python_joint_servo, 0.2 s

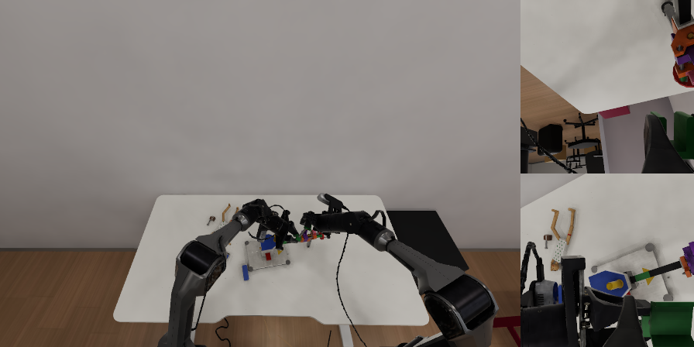R joints 25 94 -66 22 31 23, 373 -84 277, 41 42 -81, -12 -85 -51, 51. L joints -29 120 -90 -43 53 -79, 351 -34 215, -5 -64 -76, 96 -24 14, 22. Camera -49 76 1019, 67 2 -75, 1 -100 -2
right.servo_j([0.434, 1.633, -1.159, 0.376, 0.550, 0.403])
right.gripper.move(0.051)
left.servo_j([-0.512, 2.087, -1.571, -0.757, 0.930, -1.384])
left.gripper.move(0.022)

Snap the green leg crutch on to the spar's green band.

right.servo_j([0.438, 1.646, -1.154, 0.383, 0.542, 0.402])
right.gripper.move(0.042)
left.gripper.move(0.000)
